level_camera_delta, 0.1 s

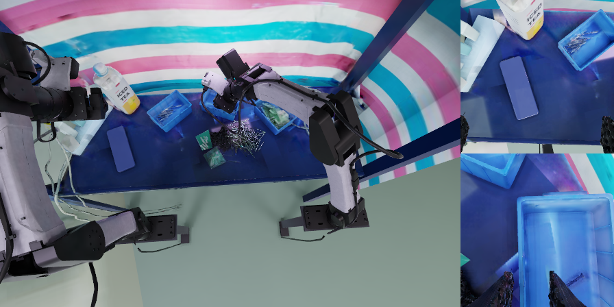R -41 715 433, -47 86 21, 40 0 92, 28. L -347 487 282, -4 89 45, 100 1 8, 94. Camera 798, 0 95 32, 100 0 0

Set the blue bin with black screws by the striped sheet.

R486496501501495504501
